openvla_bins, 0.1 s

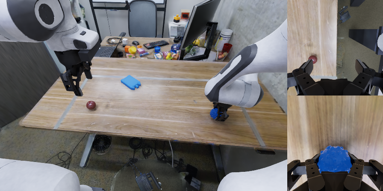R 398 107 742, 2 69 73, -9 72 -68, 44. L -213 -37 488, 1 69 73, -9 72 -68, 85. Camera 641, -2 -69 -73

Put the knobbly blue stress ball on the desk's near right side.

128 128 128 128 128 128 14 128 128 128 128 128 128 255
